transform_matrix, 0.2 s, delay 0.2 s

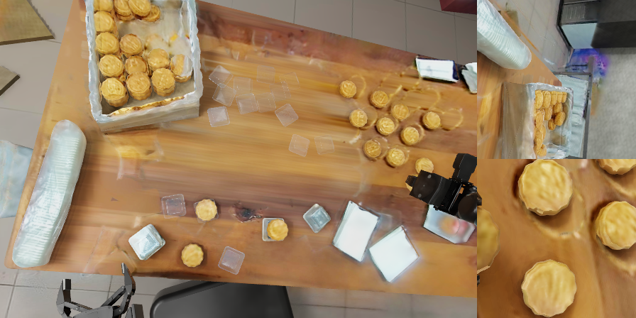R 305 -749 58, 30 -25 -92, -64 -77 0, 57. L 463 227 232, 96 -15 -25, -15 -99 2, 105. Camera 481 37 948, 12 -25 -96, -37 -91 19
right matrix: 0.707 -0.642 0.296 0.305 -0.591 -0.767 -0.249 -0.749 0.387 0.001 -0.922 0.058; gripper: 0.057
left matrix: 0.249 -0.147 0.957 0.463 -0.019 -0.989 -0.146 0.227 0.968 0.018 -0.250 0.232; gripper: 0.105

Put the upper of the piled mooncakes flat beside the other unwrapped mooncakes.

right matrix: 0.708 -0.642 0.293 0.303 -0.592 -0.766 -0.250 -0.753 0.385 0.004 -0.923 0.027; gripper: 0.053
